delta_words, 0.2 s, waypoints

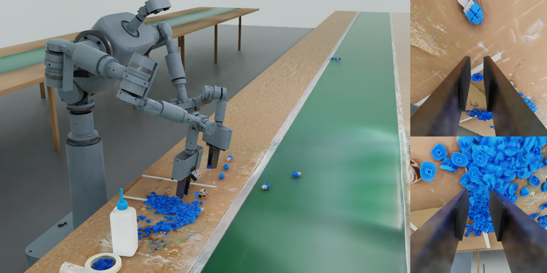R -87 800 1574, -17 98 9, -48 -1 -88, 26. L 30 783 1800, -14 98 -10, 57 0 -82, 16. Camera 865, 0 34 94, 100 0 0

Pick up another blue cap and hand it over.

R right 2 near 1 tipaway 0 close 1 L left 3 down 8 away 7 ccw 4 close 4
